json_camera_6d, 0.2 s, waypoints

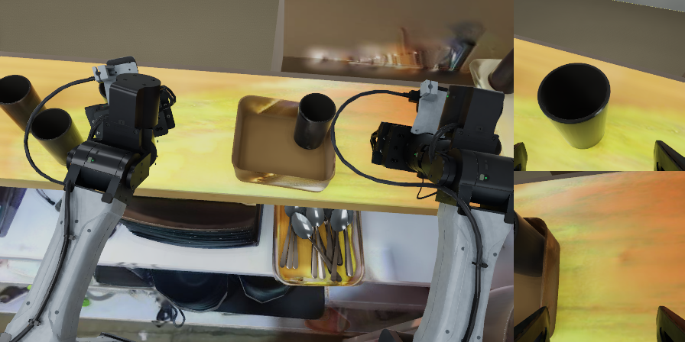R 237 -51 680, -11 -25 96, 98 14 15, 70. L -224 -119 701, -30 -50 81, 95 -26 19, 83. Camera 942, 5 -46 -89
{"right": {"position": [0.237, -0.051, 0.680], "rotation": [0.169, -0.959, -0.228, 0.979, 0.137, 0.152], "gripper": 0.070}, "left": {"position": [-0.224, -0.119, 0.701], "rotation": [-0.122, -0.826, -0.551, 0.947, -0.264, 0.186], "gripper": 0.083}}

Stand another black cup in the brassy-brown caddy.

{"right": {"position": [0.237, -0.051, 0.680], "rotation": [0.170, -0.959, -0.228, 0.979, 0.137, 0.152], "gripper": 0.070}, "left": {"position": [-0.233, -0.110, 0.696], "rotation": [-0.130, -0.826, -0.548, 0.936, -0.285, 0.208], "gripper": 0.084}}
